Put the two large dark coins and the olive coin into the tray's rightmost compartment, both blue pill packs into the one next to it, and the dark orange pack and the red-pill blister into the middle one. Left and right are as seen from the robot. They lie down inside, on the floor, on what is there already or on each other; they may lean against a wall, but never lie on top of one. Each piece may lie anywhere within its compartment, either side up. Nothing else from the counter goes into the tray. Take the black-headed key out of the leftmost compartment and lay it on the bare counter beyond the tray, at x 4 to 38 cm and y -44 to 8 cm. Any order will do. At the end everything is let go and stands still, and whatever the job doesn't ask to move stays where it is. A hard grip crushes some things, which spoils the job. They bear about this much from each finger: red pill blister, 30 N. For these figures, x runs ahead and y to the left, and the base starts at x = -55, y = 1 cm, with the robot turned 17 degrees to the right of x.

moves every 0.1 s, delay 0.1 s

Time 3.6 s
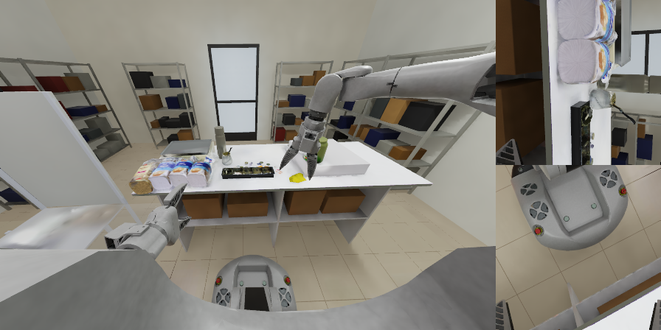C533 R551593373486599506412485544119e612513304 L442596338500536593499407536119e456560173 E500533

R497498503499495496500
R498500503499494495500e483482510
R496497505499492495500e480481512
R495494507499492495500
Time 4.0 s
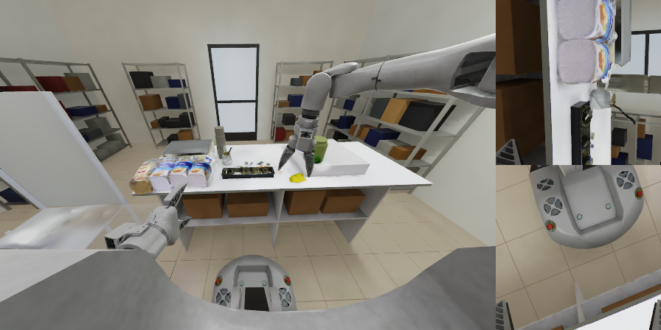C533 R550592375494600503407493535119e605508309 L442596338500536593499407536119e456560173 E500533

R495496506499493496500
R497500502499496498500
R498501499e496493501
Re499493499
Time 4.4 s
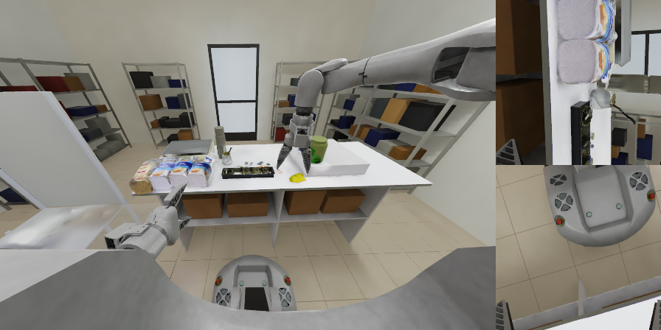C533 R549591377498600502404497528119e599505313 L442596338500536593499407536119e456560173 E500533

R498497501
R498498501
hold
B505501503
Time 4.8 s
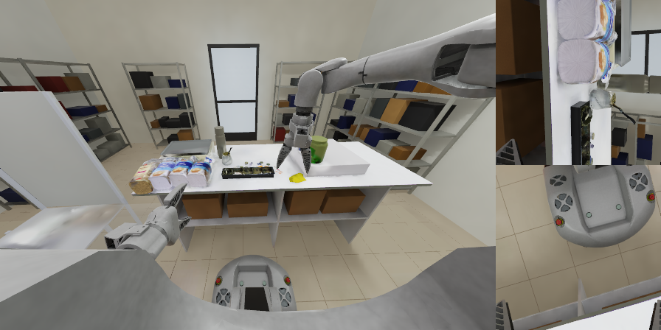C533 R549591377498600502404497528119e599504313 L442596338500536593499407536119e456560173 E500533

B510502505
B515503507
B519503508
B521504509
